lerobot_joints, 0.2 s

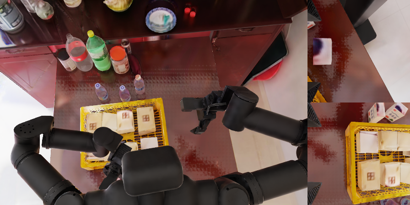R joints 73 -101 -83 -144 -45 58 55, 312 -189 305, 0 34 -94, 100 0 0, 96. L joints 95 134 61 -138 -18 -25 -81, 97 153 156, -28 18 -94, 52 86 1, 103. Camera 17 -20 1313, 37 -2 -93, -9 -100 -2
{"right_j1.pos": 72.6, "right_j2.pos": -100.7, "right_j3.pos": -82.9, "right_j4.pos": -144.2, "right_j5.pos": -45.3, "right_j6.pos": 57.9, "right_j7.pos": 55.0, "right_grip.pos": 93, "left_j1.pos": 94.9, "left_j2.pos": 134.1, "left_j3.pos": 61.3, "left_j4.pos": -137.9, "left_j5.pos": -17.9, "left_j6.pos": -25.4, "left_j7.pos": -80.9, "left_grip.pos": 100}

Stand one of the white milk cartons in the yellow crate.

{"right_j1.pos": 72.6, "right_j2.pos": -100.7, "right_j3.pos": -82.9, "right_j4.pos": -144.2, "right_j5.pos": -45.3, "right_j6.pos": 57.9, "right_j7.pos": 55.0, "right_grip.pos": 93, "left_j1.pos": 96.4, "left_j2.pos": 134.9, "left_j3.pos": 60.4, "left_j4.pos": -135.7, "left_j5.pos": -19.7, "left_j6.pos": -26.2, "left_j7.pos": -79.5, "left_grip.pos": 90}
